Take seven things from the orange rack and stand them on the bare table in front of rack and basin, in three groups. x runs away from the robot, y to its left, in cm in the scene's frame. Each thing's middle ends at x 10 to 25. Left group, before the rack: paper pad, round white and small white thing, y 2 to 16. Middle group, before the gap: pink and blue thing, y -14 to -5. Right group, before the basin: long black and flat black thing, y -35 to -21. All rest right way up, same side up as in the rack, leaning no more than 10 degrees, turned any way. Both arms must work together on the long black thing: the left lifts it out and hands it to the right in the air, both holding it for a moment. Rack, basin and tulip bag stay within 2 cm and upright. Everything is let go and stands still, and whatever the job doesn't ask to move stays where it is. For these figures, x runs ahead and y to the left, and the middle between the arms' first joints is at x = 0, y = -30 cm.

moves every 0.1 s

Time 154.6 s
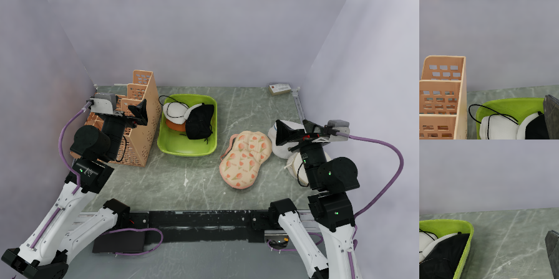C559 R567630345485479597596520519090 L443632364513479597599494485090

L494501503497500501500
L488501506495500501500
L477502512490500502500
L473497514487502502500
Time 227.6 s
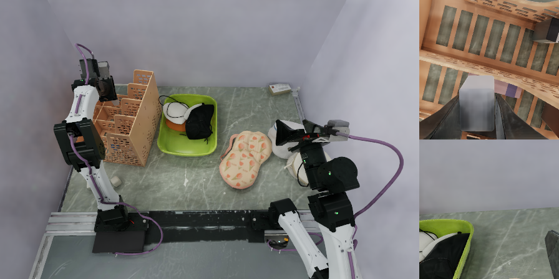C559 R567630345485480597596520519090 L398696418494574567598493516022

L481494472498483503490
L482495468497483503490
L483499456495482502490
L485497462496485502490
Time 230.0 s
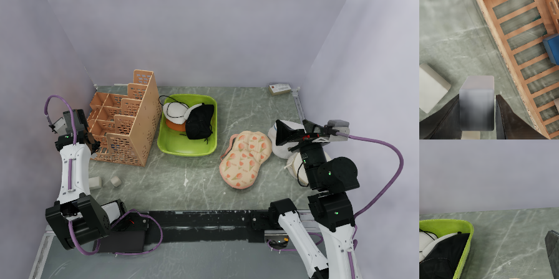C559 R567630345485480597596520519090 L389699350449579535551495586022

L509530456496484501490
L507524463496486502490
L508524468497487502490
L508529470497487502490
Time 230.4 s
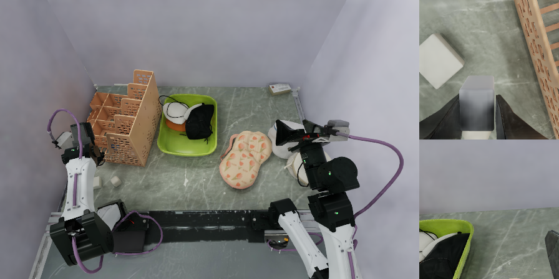C559 R567630345485480597596520519090 L393706340447579530542494590022

L509533468496488501490
L506534472496489502490
L502533479497490502490
L498534486497492503490
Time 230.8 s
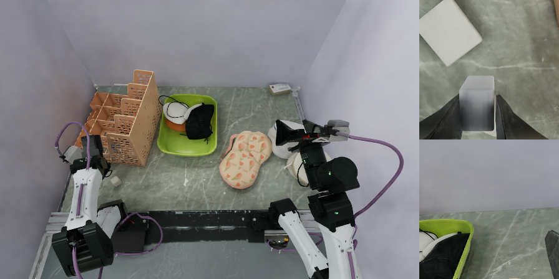C559 R567630345485480597596520519090 L397716333448582525536494593022

L494531493498494504490
L492517500499496505490
L491514503500497506490
L491513503500497506490
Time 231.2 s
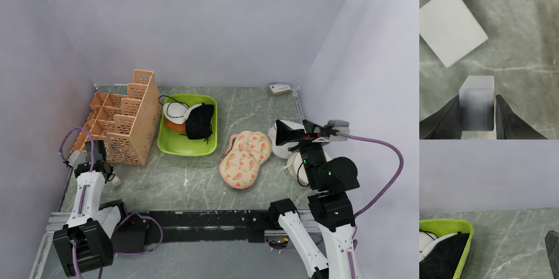C559 R567630345485480597596520519090 L398721333448582525534493594022

L492517500498497505490
L493514498497497505490
L492511499498497505490
L492511499499497505490
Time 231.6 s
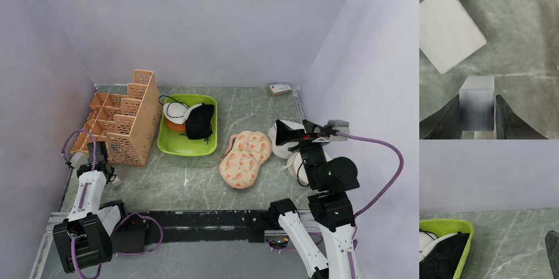C559 R567630345485480597596520519090 L397725333448582524534494594022

L493513497498497505490
L493513497497497505490
L493513497497497505490
L493510497497497505490
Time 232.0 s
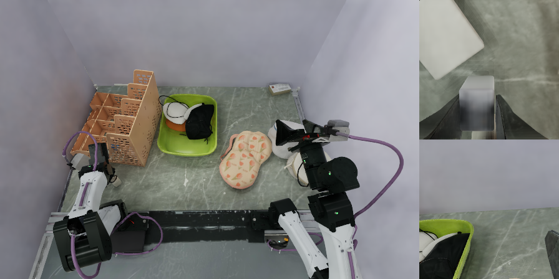C559 R567630345485480597596520519090 L397728334447581525534493594022

L493508496497498505490
L493505496498498505490
L493503496498498505490
L494504495497498505490
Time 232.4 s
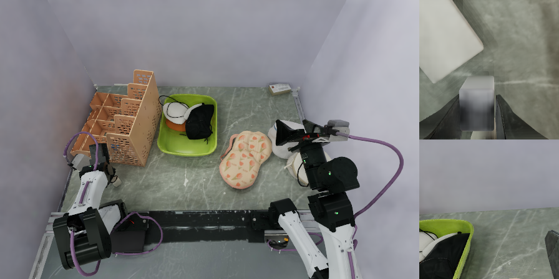C559 R567630345485480597596520519090 L397729334447581525533493594022

L494503494497498505490
L494503495497498505490
L496503495498498503490
L497503496498498502490
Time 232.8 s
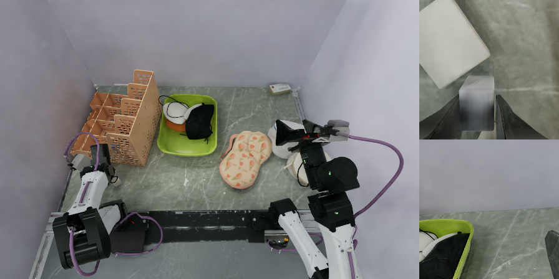C559 R567630345485480597596520519090 L396729333444579523532495594022

L499501497
L500501498
L501501498
L502501499
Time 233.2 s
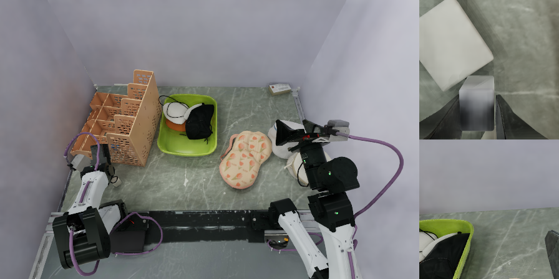C559 R567630345485480597596520519090 L395729333442579522531496595022

L502501499
L502501499
L501501499
L501501499
L501501499
L501501499
L501501499
L502501499499501499515
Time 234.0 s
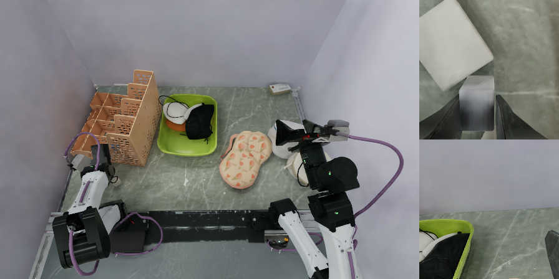C559 R567630345485480597596520519090 L395729333442579522531496595022

L502501499499501499515
L502501499499501499514
hold
hold
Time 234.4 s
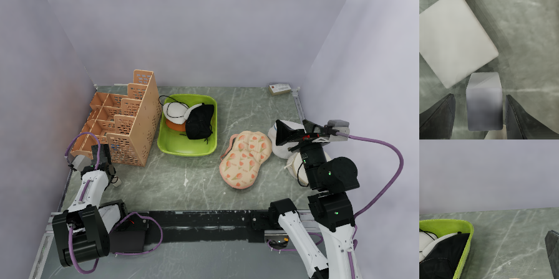C559 R567630345485480597596520519090 L396730332443580520531498595036

L500498502
L500498502
L500490503
L500481504
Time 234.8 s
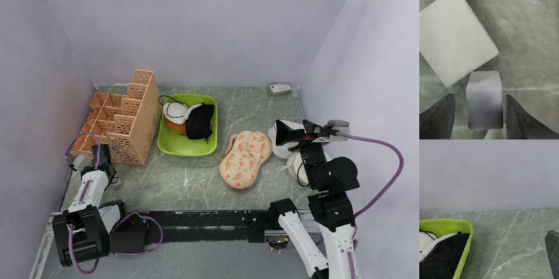C559 R567630345485480597596520519090 L396730332444580520532498595036

L500468506501503500500
L500456511501506500500
L499461516500513499500
L498473516496519498500
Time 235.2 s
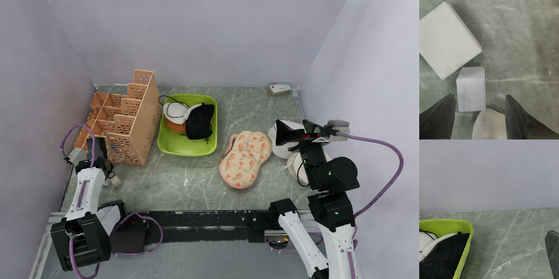C559 R567630345485480597596520519090 L396720335445580525537496593036

L495485516493525498500
L491489520493528499500
L487487526494530500506
L484483532497531502506
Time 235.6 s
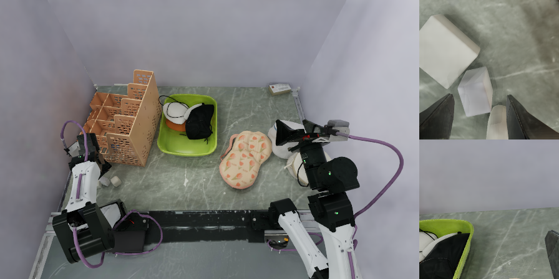C559 R567630345485480597596520519090 L394720337455586526557505582039

L481478533501532503506
L480473532504533503500
L481469528506533504500
L484466527508534504500
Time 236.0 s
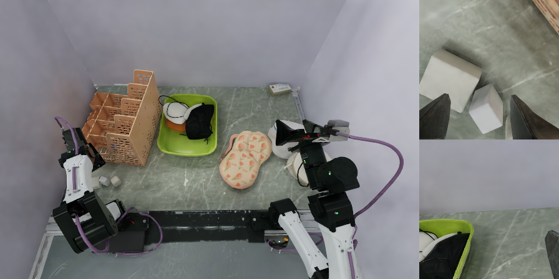C559 R567630345485480597596520519090 L389716341463587533574506567043

L490463528509534505500
L494461528510534505500
L499459530510534505500
L502460530509533504500
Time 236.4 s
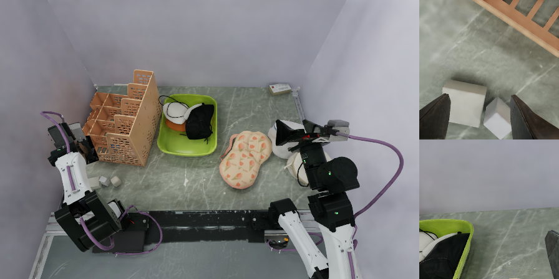C559 R567630345485480597596520519090 L386707346472583549590504544043

L505464533509532502500
L508468536509532501500
L510481542510530496500
L511491548511528493500
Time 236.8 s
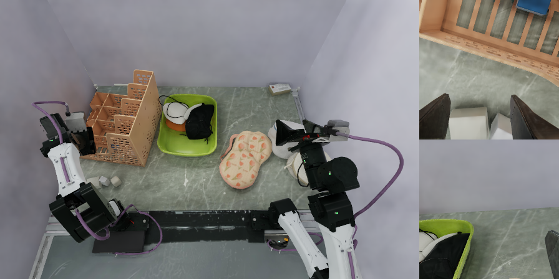C559 R567630345485480597596520519090 L388701356490580559599501515043

L508494539509521493500
L507501539510517492500
L506504541512514492500
L505508544513512491500
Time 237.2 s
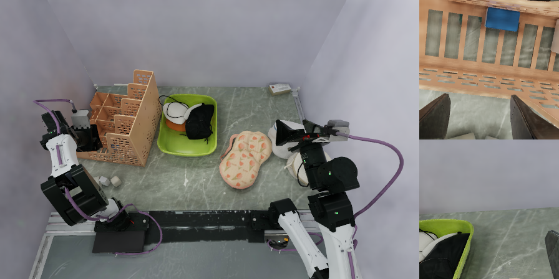C559 R567630345485480597596520519090 L391707364508580560599489501043

L505513542512510490500
L505512537512508491500
L505510532511507492500
L505505525510506494500
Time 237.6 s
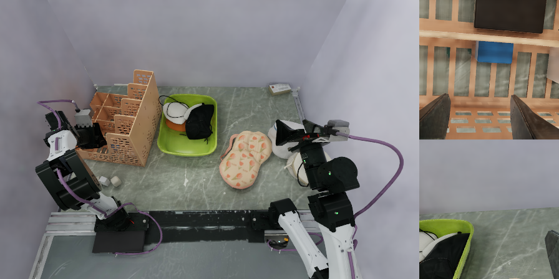C559 R567630345485480597596520519090 L391714371518576562598480496043

L507506519508505495500
L508506515507504496500
L508507514506503496500
L508507513505503496500
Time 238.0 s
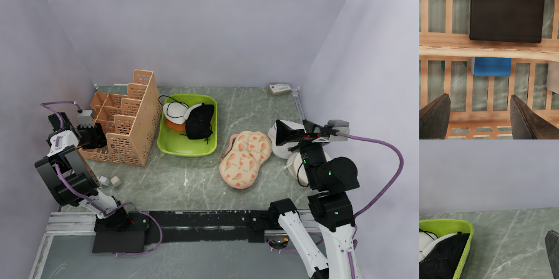C559 R567630345485480597596520519090 L392717373521575563597478493043

L507506512505502496500
L507505511505502496500
L507505511505502496500
L507505511505502496500
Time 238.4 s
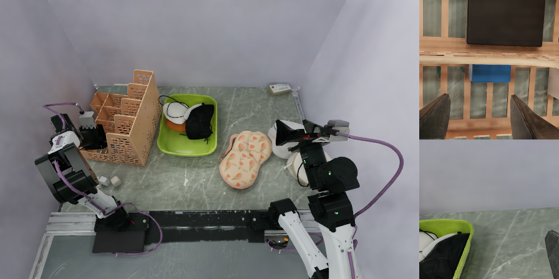C559 R567630345485480597596520519090 L393720374522574563597477493043

L506502511505502496500
L506499509505502496500
L505497509505502497500
L504496508505501497500
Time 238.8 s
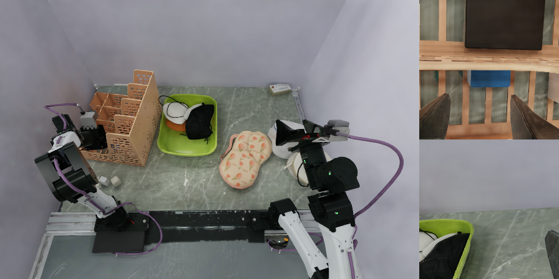C559 R567630345485480597596520519090 L393721374523573564597476492043

L504497508504501497500
L505497507504501497500
L504497506503501498500
L503498504502501498500
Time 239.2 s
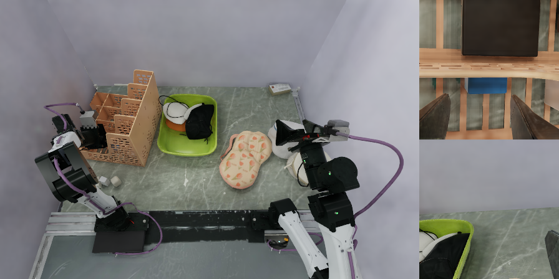C559 R567630345485480597596520519090 L394720376525571566596475491043

L502499503
hold
hold
hold
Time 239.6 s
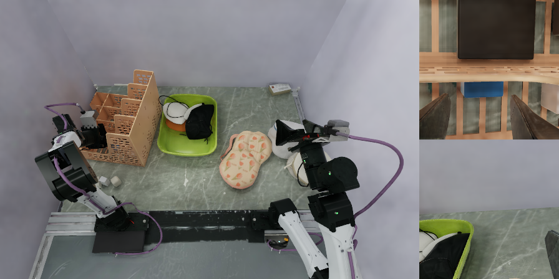C559 R567630345485480597596520519090 L394720376526570566596473490043

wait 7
L501506500
L503514500501500501500
L505521500
L507529498500500500500
L506528498
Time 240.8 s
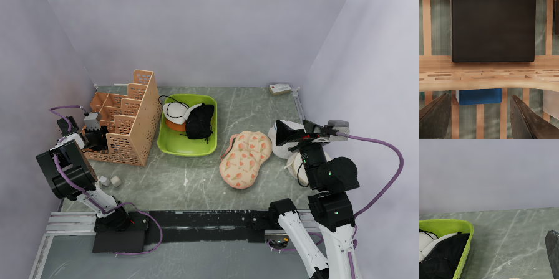C559 R567630345485480597596520519090 L396724377527570566596474489043

L503524500
L502520501
L502520501
L500517500501499503500
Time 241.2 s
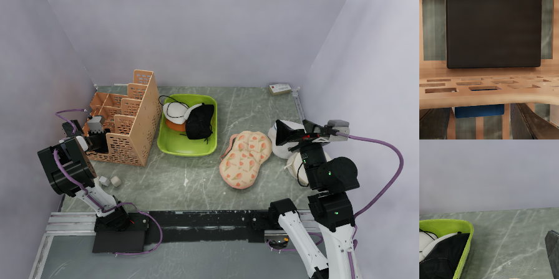C559 R567630345485480597596520519090 L398730377528570566596473488043

L496513500501499505500
L491508500501499509500
L487506500501499513500
L485507498500499516500
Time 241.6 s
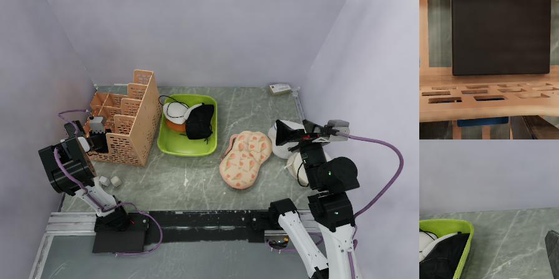C559 R567630345485480597596520519090 L397732378524570567597478488043

L484506497500499518500
L482504497500499520500
L480501498501499521500
L479498499502499522500
